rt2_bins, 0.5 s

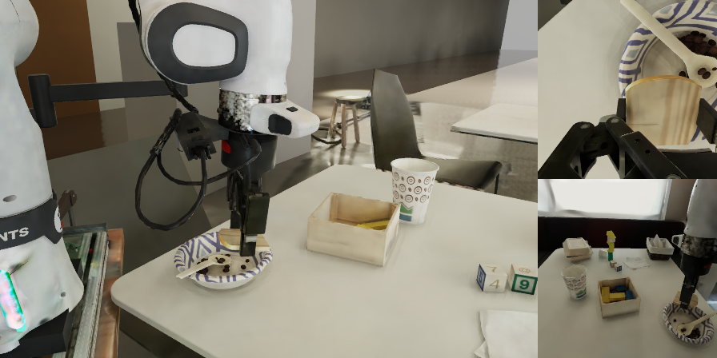R 289 23 75, -9 -1 -100, -1 100 0, 64. Camera 172 -532 376, 26 90 -34, 96 -27 0

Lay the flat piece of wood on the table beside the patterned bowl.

0 145 48 96 132 105 191 186
